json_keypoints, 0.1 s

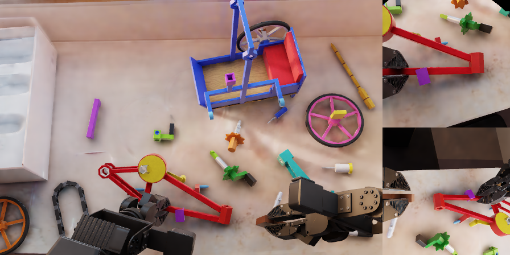R 253 -111 75, -2 58 -81, 98 -15 -12, 14. L 282 115 29, 32 -24 -92, -91 21 -37, 12. Camera 159 0 909, 32 6 -94, 2 -100 -6
{"right": {"points": [254.6, -181.2, 173.0, 236.1, -108.9, 77.5, 269.3, -113.8, 73.4]}, "left": {"points": [243.9, 143.6, 138.7, 267.8, 117.9, 22.8, 296.9, 111.2, 34.8]}}

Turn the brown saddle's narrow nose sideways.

{"right": {"points": [241.9, -171.0, 175.8, 251.5, -99.3, 79.6, 269.4, -107.8, 77.1]}, "left": {"points": [243.7, 143.6, 138.7, 273.1, 116.7, 25.1, 291.2, 112.5, 32.5]}}
